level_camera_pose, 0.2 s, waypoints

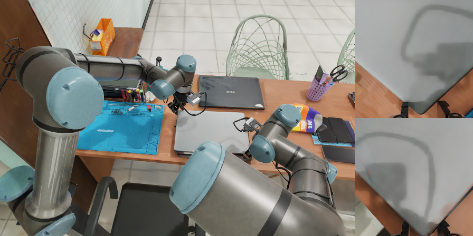R 305 835 465, -10 99 12, 75 0 66, 36. L 6 830 701, -10 99 10, -75 -1 -66, 37. Camera 887, 0 79 62, 100 0 0
R576709366490599512575500566036 L501707425490599510425499434037

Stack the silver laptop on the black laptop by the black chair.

R576709366489599512576500565040 L501707426492599510425500434040
